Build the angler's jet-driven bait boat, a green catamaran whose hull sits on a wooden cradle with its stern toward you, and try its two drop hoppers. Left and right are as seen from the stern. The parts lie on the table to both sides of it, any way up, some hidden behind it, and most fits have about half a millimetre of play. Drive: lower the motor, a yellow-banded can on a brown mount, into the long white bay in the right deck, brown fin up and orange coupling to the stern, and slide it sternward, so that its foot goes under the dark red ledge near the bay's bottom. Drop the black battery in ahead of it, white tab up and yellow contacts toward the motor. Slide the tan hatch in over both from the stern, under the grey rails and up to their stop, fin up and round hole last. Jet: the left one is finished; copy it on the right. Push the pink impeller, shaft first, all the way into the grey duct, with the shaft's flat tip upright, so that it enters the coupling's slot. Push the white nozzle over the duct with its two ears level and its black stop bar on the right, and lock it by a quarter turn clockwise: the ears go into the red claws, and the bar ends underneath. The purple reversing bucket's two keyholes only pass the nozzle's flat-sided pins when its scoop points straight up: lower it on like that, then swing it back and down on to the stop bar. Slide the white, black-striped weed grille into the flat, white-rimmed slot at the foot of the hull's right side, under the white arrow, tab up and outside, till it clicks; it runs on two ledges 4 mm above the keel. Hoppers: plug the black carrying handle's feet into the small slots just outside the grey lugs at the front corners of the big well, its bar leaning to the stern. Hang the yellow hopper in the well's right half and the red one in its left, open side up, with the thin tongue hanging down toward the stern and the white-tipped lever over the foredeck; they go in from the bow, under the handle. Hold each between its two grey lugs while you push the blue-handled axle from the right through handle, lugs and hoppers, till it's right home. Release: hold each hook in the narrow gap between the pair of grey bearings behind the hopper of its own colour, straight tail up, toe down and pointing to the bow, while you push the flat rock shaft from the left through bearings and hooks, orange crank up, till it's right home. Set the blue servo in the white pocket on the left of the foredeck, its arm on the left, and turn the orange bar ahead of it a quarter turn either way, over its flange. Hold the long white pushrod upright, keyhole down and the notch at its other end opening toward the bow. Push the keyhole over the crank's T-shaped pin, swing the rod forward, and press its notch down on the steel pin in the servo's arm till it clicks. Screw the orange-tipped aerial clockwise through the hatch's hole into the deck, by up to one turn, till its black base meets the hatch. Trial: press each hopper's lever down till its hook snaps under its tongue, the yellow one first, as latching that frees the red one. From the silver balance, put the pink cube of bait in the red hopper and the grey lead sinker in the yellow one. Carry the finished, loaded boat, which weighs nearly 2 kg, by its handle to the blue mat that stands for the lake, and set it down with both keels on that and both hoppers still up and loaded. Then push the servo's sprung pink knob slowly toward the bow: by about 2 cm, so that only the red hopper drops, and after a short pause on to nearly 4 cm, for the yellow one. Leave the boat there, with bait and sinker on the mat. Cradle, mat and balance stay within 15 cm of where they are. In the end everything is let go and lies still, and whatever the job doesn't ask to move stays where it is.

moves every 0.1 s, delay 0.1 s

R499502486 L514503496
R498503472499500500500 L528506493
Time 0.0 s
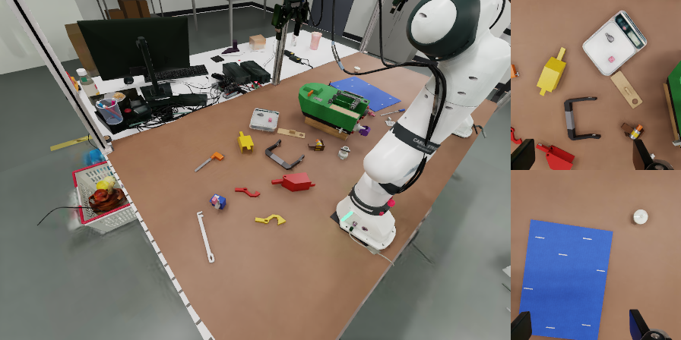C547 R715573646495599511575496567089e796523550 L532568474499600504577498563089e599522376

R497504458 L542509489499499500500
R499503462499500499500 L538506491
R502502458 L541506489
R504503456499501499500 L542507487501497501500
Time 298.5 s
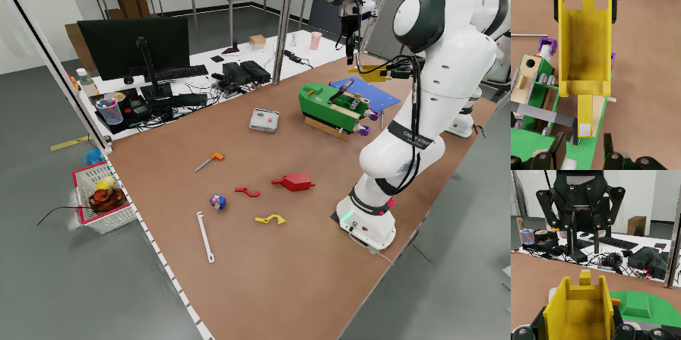C547 R640594488411525538539500592057e788524520 L610593499534593487463501407038e604525389

L502498501498501495500
R501501498 L503496499499501497500
R501501499 L503495499499501497500
L503496498
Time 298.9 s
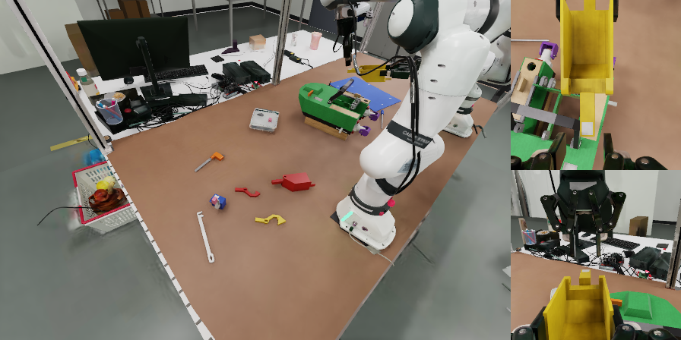C547 R640594488411525537538500592057e788524520 L610594500537592486463501407038e603526391

L502497499
hold
hold
hold
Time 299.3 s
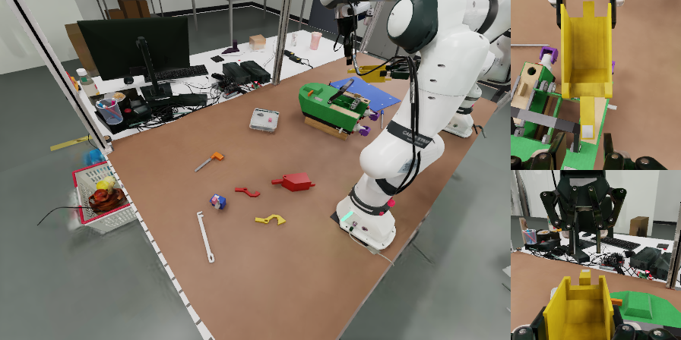C547 R640595488410525537538499592057e788524520 L610593500539591485462501408038e602526391

hold
hold
hold
hold
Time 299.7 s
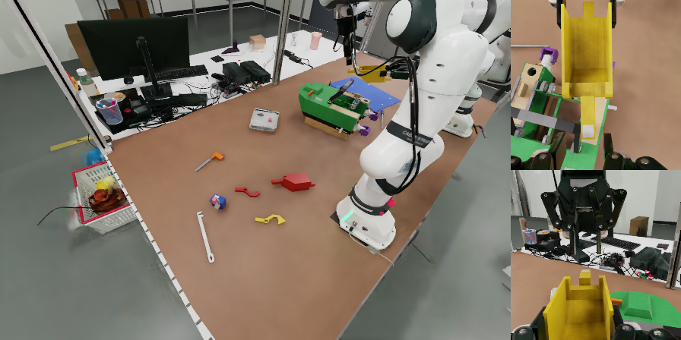C547 R640595488410525537538499592057e788524520 L611593500539591485462501408038e602527392

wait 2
L503507498
L506513496
L507518495
L508520495
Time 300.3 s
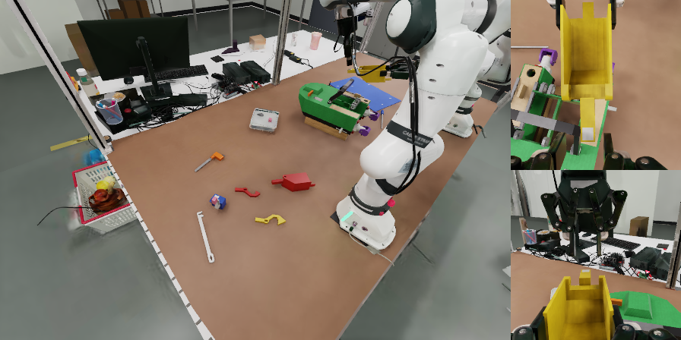C547 R640595488410525537538499592057e788524521 L611594499540590484461500408038e602527392

L507518497
L506516498502499502500
L505514498503499502500
L504513498503498502500
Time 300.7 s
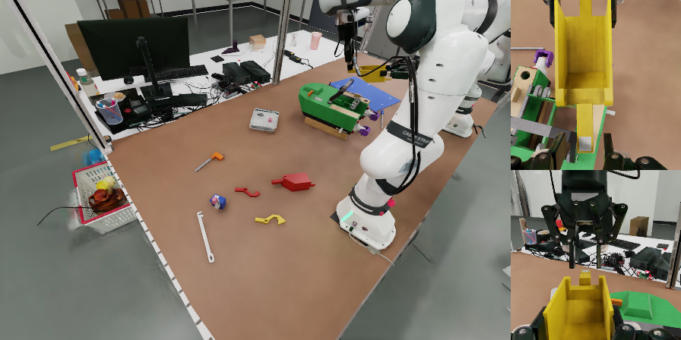C547 R640594488410525537538499592057e788524521 L613598499540590482461499408038e603527392

L504513497503498502500
L503511496502499502500
L503508496502499502500
L502505497503499502500
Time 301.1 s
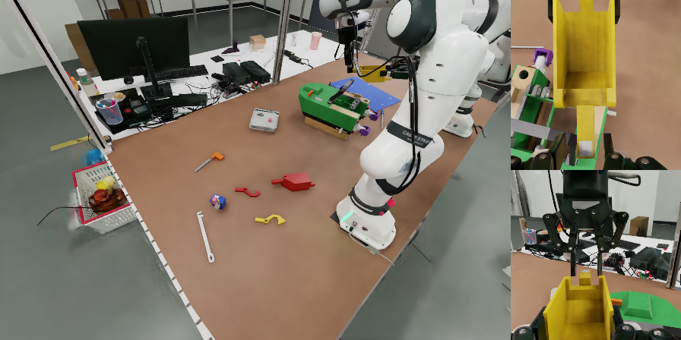C547 R640594488410525537538499592057e788524521 L614601498540590482461499408038e603527392

L501504498503499502500
L501503498503499502500
L501503498503499502500
L501503497
